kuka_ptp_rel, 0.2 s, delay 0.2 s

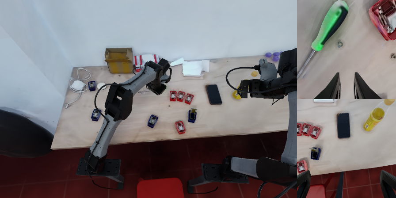R joints -12 76 99 -85 -5 -11, 270 -352 327, 48 -1 -88, 0 -100 2, 98. L joints -33 139 126 -68 0 6, 428 29 69, 14 -9 -99, -63 -78 -2, 21. Camera -111 48 849, 53 3 -85, 5 -100 -1

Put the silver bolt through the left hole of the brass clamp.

L: PTP_REL {A1 0.26, A2 2.01, A3 2.39, A4 0.56, A5 0.28, A6 0.75}
L: GRIP(20.3)
